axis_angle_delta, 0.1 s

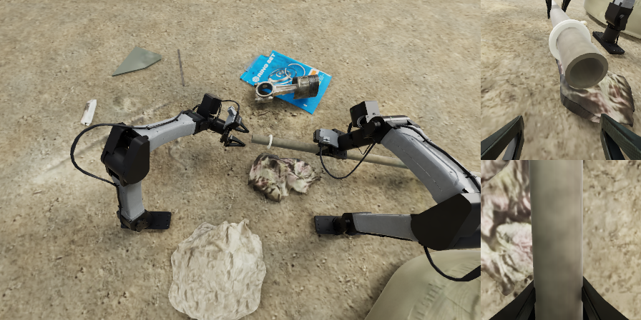R 288 -306 115, 6 43 -90, 99 -12 1, 33. L 341 -2 109, -26 -90 -34, -96 20 22, 71. Camera 51 0 722, 30 2 -96, 2 -100 -1

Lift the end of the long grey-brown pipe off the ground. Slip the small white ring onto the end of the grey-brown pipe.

right position: -4.0 -0.2 -2.0; rotation: -0.30 0.89 0.34 3.7; gripper: 0.0
left position: 0.3 2.8 4.7; rotation: 0.19 -0.97 -0.15 11.9; gripper: 7.2
